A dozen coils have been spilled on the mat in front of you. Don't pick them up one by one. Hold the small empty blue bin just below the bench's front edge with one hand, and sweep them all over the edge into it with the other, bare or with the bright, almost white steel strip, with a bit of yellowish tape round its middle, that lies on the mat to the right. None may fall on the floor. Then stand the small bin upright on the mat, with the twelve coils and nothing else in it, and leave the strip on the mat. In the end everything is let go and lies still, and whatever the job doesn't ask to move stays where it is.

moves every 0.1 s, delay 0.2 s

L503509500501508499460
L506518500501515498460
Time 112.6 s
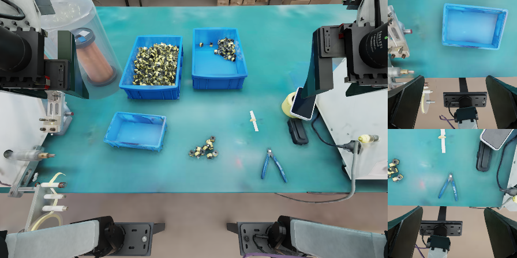C561 R568564309501588547600498502087 L432564310499587548600502499087

L511524499503523497475
L512519500507527496500
L513515502510529496500
L515514503511531495500
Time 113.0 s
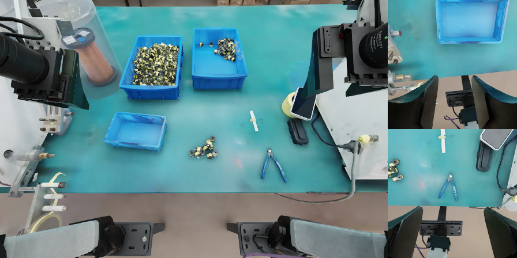C561 R568564309501588547600498502087 L433574308508590542599499484047

L516516504511532495500
L516517504510532495500
L516517503511532494500
L516516503511532494500
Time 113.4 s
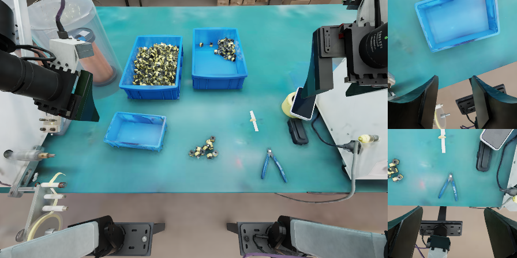C561 R568564309501588547600498502087 L436582308522589541592496461046

L516517502510532494500
L517517502510532494500
L517520501509532493500
L516524501507531492500
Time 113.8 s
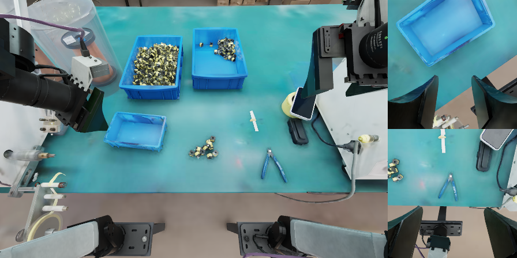C561 R568564309501588547600498502087 L440591308538585536574495433046

L516527501506531492500
L516527501505531492500
L516526499505531492500
L517525499505531491500
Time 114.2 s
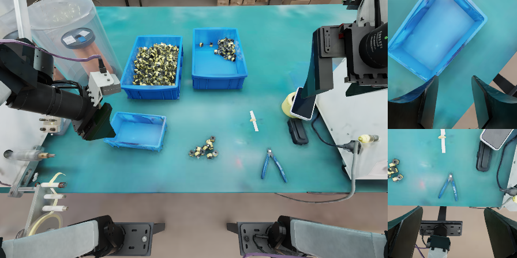C561 R568564309501588547600498502087 L443600308550583526552495415046

L518526496505531491500
L519525495504530491500
L517516493502522491500
L517513493501520491500
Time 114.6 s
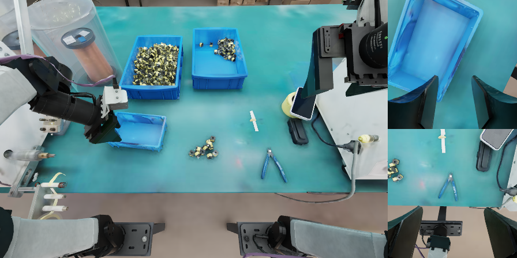C561 R568564309501588547600498502087 L444609309558580514526498403046

L517511491500518492500
L517512489498517492500
L517511487497515492500
L515506487496510492500
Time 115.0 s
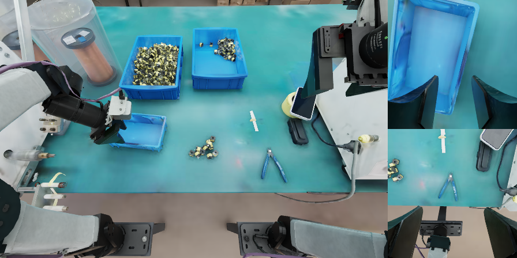C561 R568564309501588547600498502087 L445614310561579507508502400046

L515505486495509492500
L514504486495509492500
L515506485494509492500
L515506485494509492500
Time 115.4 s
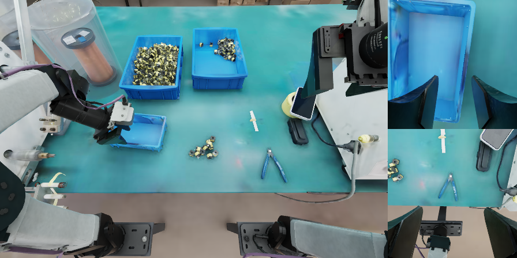C561 R568564309501588547600498502087 L446617310562579503499504400046

L515504485493508492500
L513502484493506493500
L513499484493504493500
L512497485493502493500
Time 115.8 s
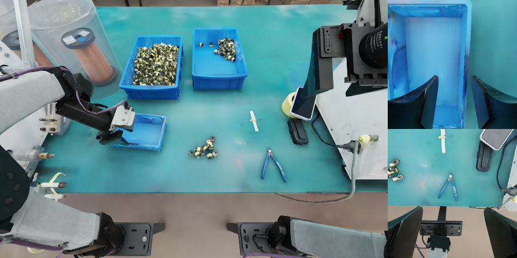C561 R568564309501588547600498502087 L447620310563578499492505400046

L512497484492501494500
L512496484492501494500
L512496484492501494500
L512496484492501494500
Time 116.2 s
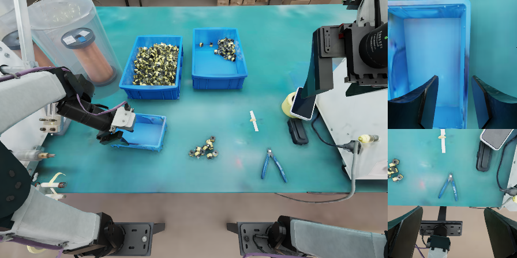C561 R568564309501588547600498502087 L447620310563578498490506401046

L511497484492501494500
L511497484492501494500
L510497486493500494500
L510497487493500494500
L510497487493500494500
L510497487493500494500
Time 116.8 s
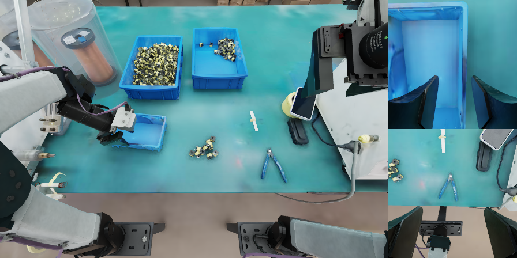C561 R568564309501588547600498502087 L447620310563577497490505401046

L509497488493500494500
L509497488494500494500
L509497488494500494500
L509497489494500494500
L509497489494500495500
L509497489494500495500
L509497489494500495500
L509497488494500495500
L509497488494500495500
L509497488494500495500
L509497488494500495500
L509497489494500495500
L508497490494500495500
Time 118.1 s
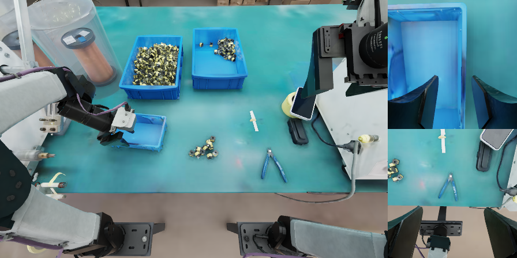C561 R568564309501588547600498502087 L448620309564577496489504401046

L506498492495500496500
L504499494496500497500
L504508496497500498500
L504515497498500498500
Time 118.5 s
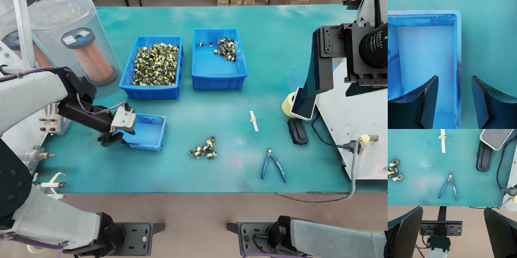C561 R568564309501588547600498502087 L449619307566575494489501401046

L504520497
L502515501
L501512505
L501511506
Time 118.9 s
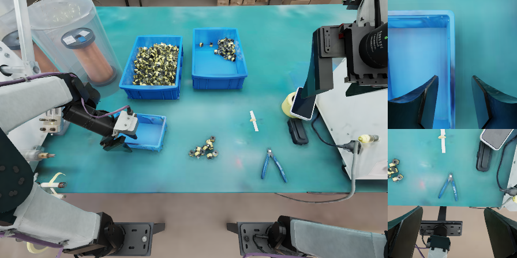C561 R568564309501588547600498502087 L450623305566574491489497401046

L502512505
L502512504
L502511505
L502511505
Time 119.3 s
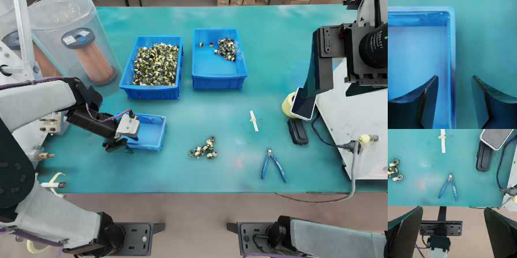C561 R568564309501588547600498502087 L450626305566574491489498401046

L502511504
L502508504
L501505504
L501502504
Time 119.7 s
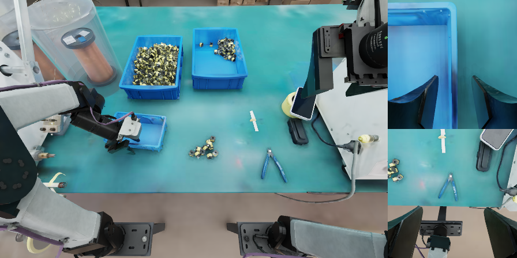C561 R568564309501588547600498502087 L450629306566574491488498401046

L501502503
L501502503
L501502503
L501502503
L501502503
L502502503
L501501502
hold
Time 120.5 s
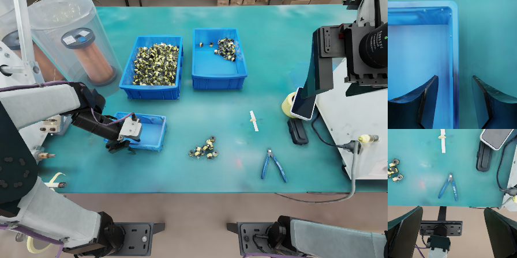C561 R568564309501588547600498502087 L450630306566574492489499401046

hold
hold
L501500501500499499460
L500500501500499500460
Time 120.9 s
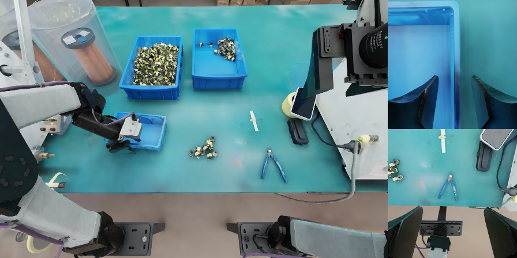C561 R568564309501588547600498502087 L450630306567574492489499401046

L500500500500499500471
L500500500500499500495
hold
hold
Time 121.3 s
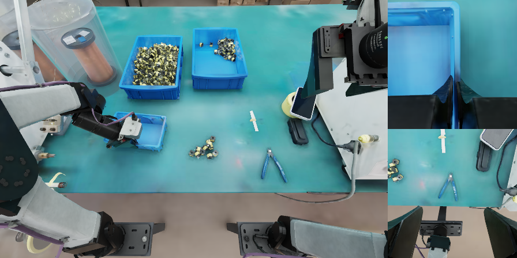C561 R568564309501588547600498502087 L450630307567574492489500401004

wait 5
L501489497
L501478495
L505465490
L509453484499498500497
L511448484
L519455479
L527466475501498500497
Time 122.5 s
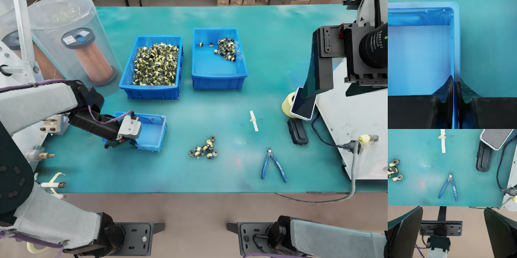C561 R568564309501588547600498502087 L452623303567574492490499401004

L534474469
L525482475499497499497
L524486481501495499497
L526490483502495499497
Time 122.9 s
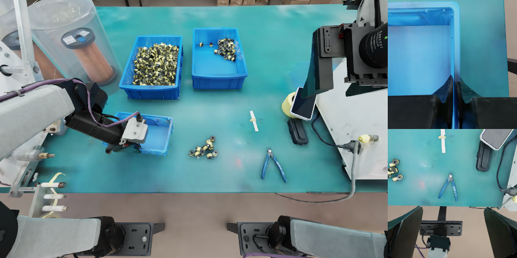C561 R568564309501588547600498502087 L460617296566575491488498401004

L533491478503496499497
L526488487504496498497
R494504502499499503500 L525488490505495498497
R489509504498498506500 L528490489505494498497
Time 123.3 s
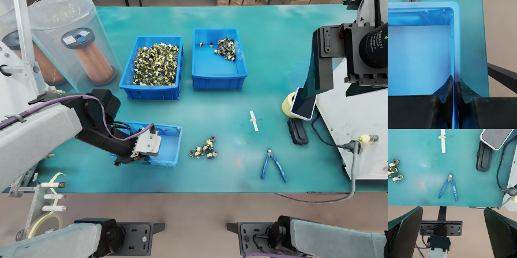C561 R568564309501588547600498502087 L470616286565575489489495401004

R484514507497498509500 L534491483505495499497
R485512507497498509500 L526490490505495498497
R480515510497497512500 L525490494505494498497
R475517512497496514500 L527492494505493499497
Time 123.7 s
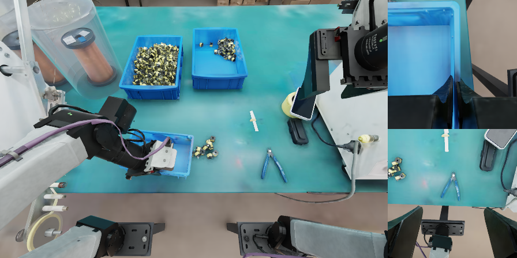C561 R567566309497589545600502503087 L478615278566575489489495401004

R470522513495496517500 L534491488506494499497
R474517512496496514500 L525490496507494499497
R473516512497496515500 L525490500508491499497
R472516512497496516500 L528491499508491499497
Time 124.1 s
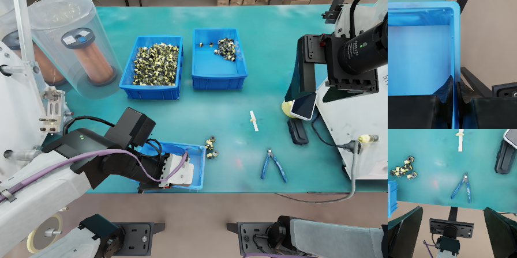C561 R561572312485590540599514505087 L488615268565574486488492401004

R468520512496496518500 L535491492509492499497
R473516511496496515500 L528488500509491497497
R472516511496496515500 L527487502510489496497
R471515512496496516500 L528488498510489495497
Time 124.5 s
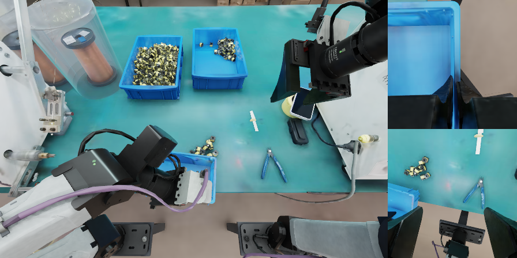C561 R555577314474589537597525507087 L494616261562577485488490401004

R467519511495495518500 L533488488510491494497
R473516509496496515500 L528487497510491493497
R472515509496496516500 L525486497510488492497
R471514510496496517500 L524487493510488491497
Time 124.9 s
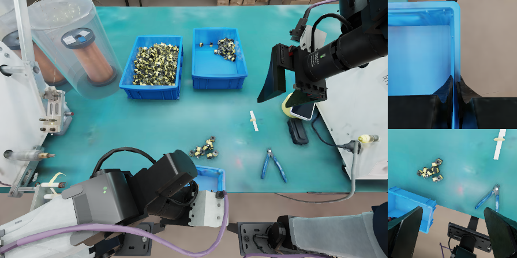C561 R548583318461586531592538509087 L500618251559579486489491401004

R467518511495496519500 L526488482509490491497
R472515508495496516500 L523485492508490490497
R470516508495496517500 L524489494508487489497
R468515509495496519500 L524493491508487488497
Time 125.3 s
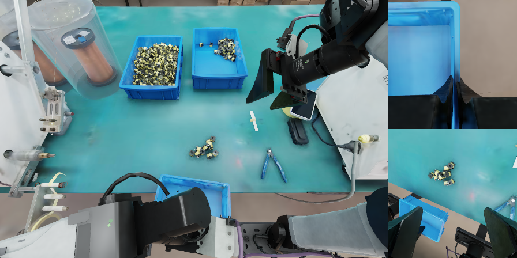C561 R542588320449582527586550510087 L503620241557581488489493401004

R466518509494495519500 L524496486508489488497
R462522510492495522500 L524502492506489487497
R459523512492494524500 L527508501506488487497
R465517509494495521500 L526506507505489487497
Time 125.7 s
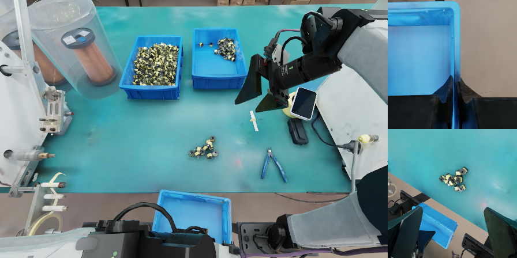C561 R535594323438575522578562511087 L503625233557582491491495401004

R464516510494495522500 L526509509505491487497
R462516510494495524500 L529510510505492484497
R467513508494495521500 L529506510505494485497
R465517507492495522500 L529508510505495485497
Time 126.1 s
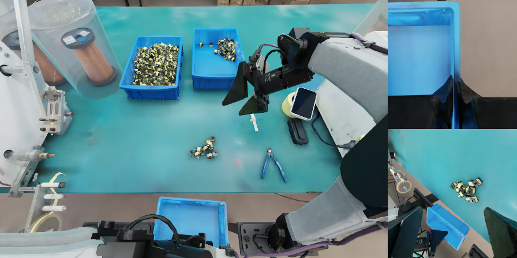C561 R526601327425564515565575511087 L502635232556583495496496400004

R463517508492495524500 L532508510504495484497
R468513506493495521500 L532505509504495484497
R467518504491494523500 L530507509504495484497
R467519503491494525500 L534507509504495483497
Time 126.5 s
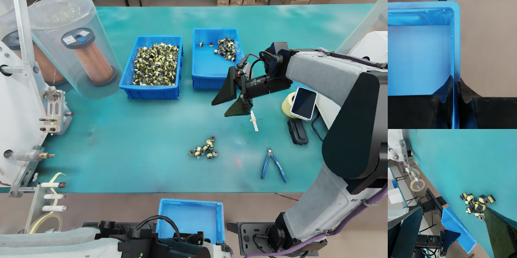C561 R518607330416553510553584509087 L501644232554584495497497400004

R474513501492495521500 L534500509504495483497
R477517495494496515500 L534501509505495484497
R481517492496498511500 L536500509505495482497
R483523488497498508500 L540501514505495483497
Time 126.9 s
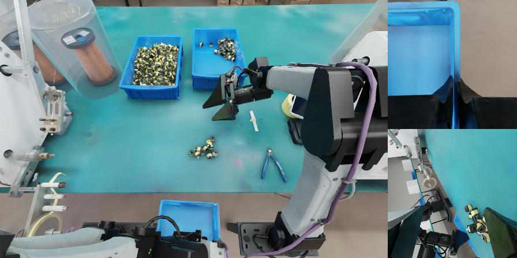C561 R510615332408539503539592506087 L500653233554584495497497400004

R484528485497498507500 L542498518504496484497
R487525487498499506500 L553487522504496483497
R490521489498499505500 L558481525505497483497
R492511494498499505500 L555477519505499483497
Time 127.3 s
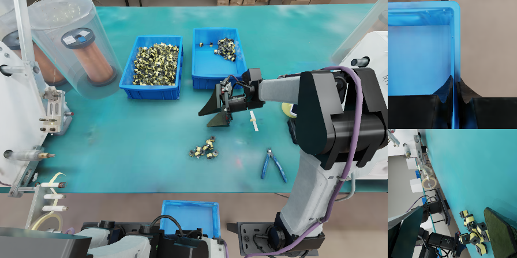C561 R506624328407535502535593505087 L502661235554584498500497400004

R494505496498498505500 L550478517505500485497
R495502495497498504500 L542482517505501488497
R495503493496498504500 L539484519504500489497
R495503492495498504500 L536485517505500490497
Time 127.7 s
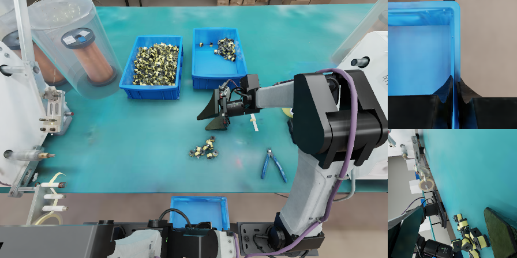C561 R506626329406535504535594507087 L510659238559581498501497400004

R495503492495498504500 L532485516505500490497
R495503491494497504500 L531485515505500491497
R496503490494497504500 L531486516505499491497
R495503490494497504500 L532486517505499491497
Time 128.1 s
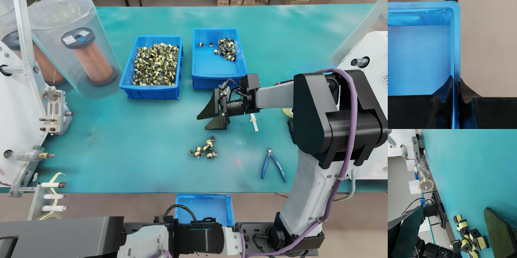C561 R505626329406534505535594507087 L513659240560580498500497400004

R496503491494497503500 L530487516505500492497
R496503491494497503500 L528486515505500492497
R496503491494498503500 L525486514505499492497
R496503491495497503500 L523487512505499492497
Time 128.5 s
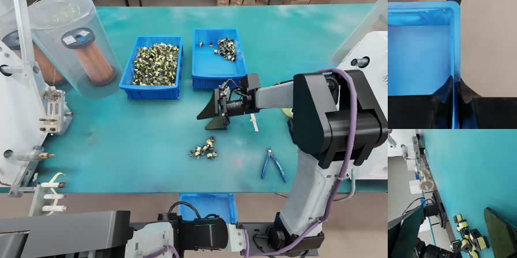C561 R505626329406534504534594507087 L517658241560580497500497400004

R496503491494498503500 L521488512505499492497
R496503491494498503500 L521488512505499492497
R496503491494497503500 L521487512505499492497
R496503491494497503500 L522487513505499492497
R496503491494497503500 L522487513505499492497
R496503491495498503500 L522487513505499492497
R496503491495498503500 L522487512505499492497
R496503491495498503500 L522487512505499492497
R496503491494497503500 L520488511505499493497
